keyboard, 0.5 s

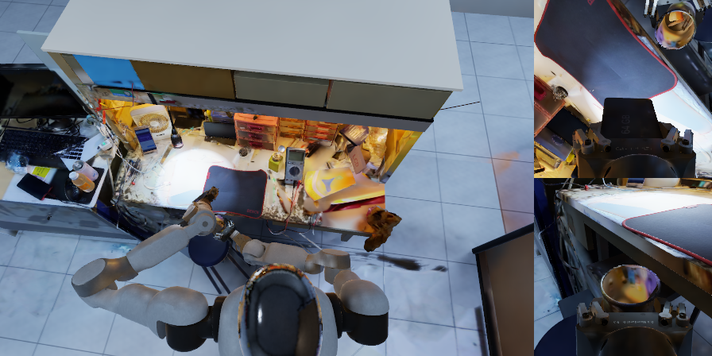R -262 1440 413, -65 50 58, 66 0 75, 71. L -274 1217 483, -12 75 65, -76 35 -54, 81. Camera 1351, -1 91 42, 100 1 0

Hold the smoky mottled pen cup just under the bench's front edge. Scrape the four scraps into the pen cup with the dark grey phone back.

R> d35 r35 s20 x19 L> a30 f3 w28 i8 q13 l14 x21
